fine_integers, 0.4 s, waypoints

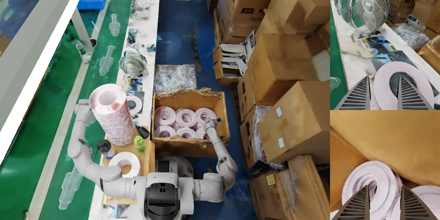R 648 -417 -147, 52 -28 -81, -80 -49 -35, 70. L 718 380 92, 63 -44 -64, -45 -88 15, 64. Camera -122 -3 1321, 52 0 -86, 2 -100 1
64812,-41726,-14712,-24938,15716,-9574,7043,71844,37978,9172,25282,-5235,11069,6423

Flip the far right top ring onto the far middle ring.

67076,-43612,-20775,-24930,15639,-9882,7172,71800,37995,9092,25310,-5216,11059,6570
